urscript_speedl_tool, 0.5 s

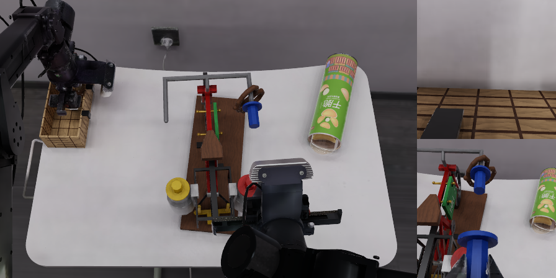R 89 629 217, -6 50 87, 100 0 7, 17. L -291 847 497, 0 100 0, 0 0 -100, 54. Camera 866, 0 91 42, 100 0 0

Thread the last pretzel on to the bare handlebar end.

speedl(in_tool([0.000, 0.000, 0.000, 0.00, 0.00, 0.00]), a=5) # right
rq_move(255) # right
speedl(in_tool([0.001, 0.000, 0.000, 0.01, 0.00, 0.02]), a=5) # left
rq_move(255) # left
